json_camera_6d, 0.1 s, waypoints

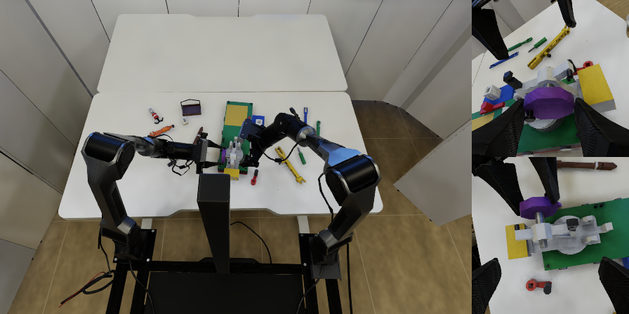R 37 -20 952, -51 34 79, 25 -82 52, 99. L -55 -5 981, 88 11 46, -12 99 0, 48. Camera 968, 2 -50 -87
{"right": {"position": [0.037, -0.020, 0.952], "rotation": [-0.823, -0.459, -0.336, 0.247, -0.820, 0.516], "gripper": 0.099}, "left": {"position": [-0.055, -0.005, 0.981], "rotation": [0.460, 0.061, -0.886, -0.123, 0.992, 0.004], "gripper": 0.048}}

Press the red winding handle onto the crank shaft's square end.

{"right": {"position": [0.037, -0.020, 0.952], "rotation": [-0.825, -0.453, -0.339, 0.236, -0.820, 0.521], "gripper": 0.099}, "left": {"position": [-0.047, -0.004, 0.980], "rotation": [0.455, 0.059, -0.889, -0.125, 0.992, 0.002], "gripper": 0.037}}
